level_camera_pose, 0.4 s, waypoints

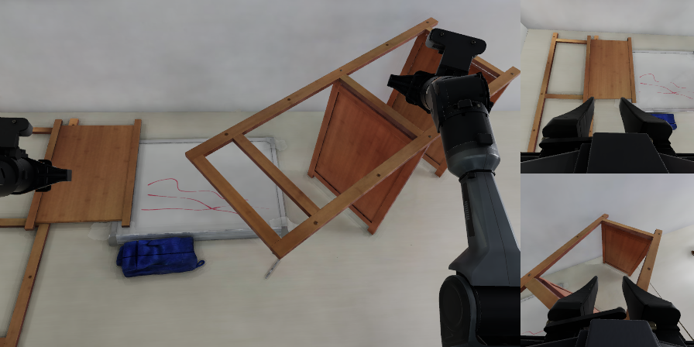R 347 482 561, 29 60 74, 93 -2 -36, 39. L -361 646 454, -3 83 56, 100 0 5, 42. Camera 860, 6 80 60, 100 -8 0
R587620390529560574593498464039 L410662363497583556600500505042

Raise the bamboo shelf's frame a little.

R571617395488557581599501514040 L410662363497583556600501505042
